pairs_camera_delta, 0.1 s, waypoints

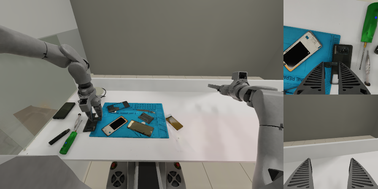R 512 -53 753, 19 -18 97, 98 12 -17, 119. L -281 150 710, 0 81 59, -99 8 -11, 43. Base. Camera 581, 0 -81 -59

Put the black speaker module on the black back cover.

R: position x=+0 y=-1 z=-1 rotation rx=+0.0 ry=+0.1 rz=-0.3 grip=-1 | L: position x=-31 y=+12 z=-8 rotation rx=+0.1 ry=+2.5 rz=+1.4 grip=-4 | base forward=+0 left=+0 turn_left=+0.0
